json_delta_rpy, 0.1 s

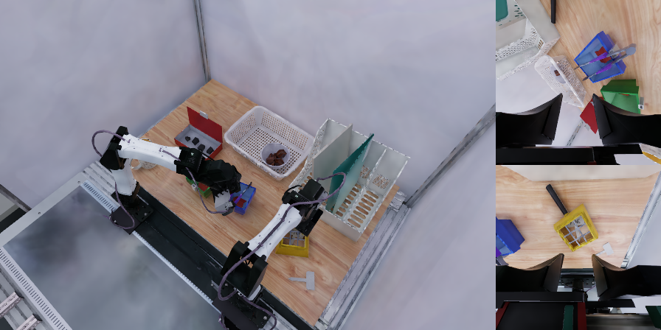R 287 -306 163, 34 0 -94, 0 -100 0, 59. L 268 -25 201, 46 -32 -83, -66 50 -56, 59. Camera -169 -454 1235, 43 35 -84, 63 -78 0

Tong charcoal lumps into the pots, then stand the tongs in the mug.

{"right": {"grip": 0.71}, "left": {"position": {"x": 2.2, "y": 0.4, "z": -0.7}, "rotation": {"roll": 2.7, "pitch": 0.4, "yaw": -2.7}, "grip": 0.72}}
